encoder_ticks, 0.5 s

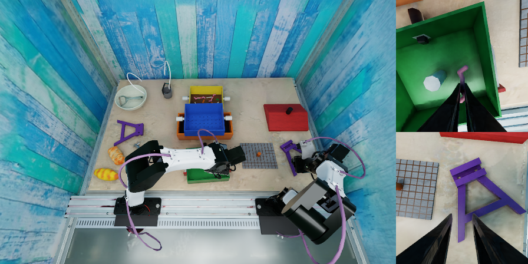R joints -46 62 27 -35 -24 -48, 194 -409 52, 50 5 -86, 10 -99 0, 32. L joints -70 111 77 -48 -13 -59, 167 -43 44, 25 -5 -97, -17 -99 1, 8. Camera -108 22 852, 49 3 -87, 1 -100 -2
1523,2757,2358,1646,1777,1505,32,1249,3311,2924,1499,1901,1371,8

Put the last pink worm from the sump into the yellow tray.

1523,2757,2358,1646,1777,1505,32,1249,3291,2947,1463,1900,1371,7
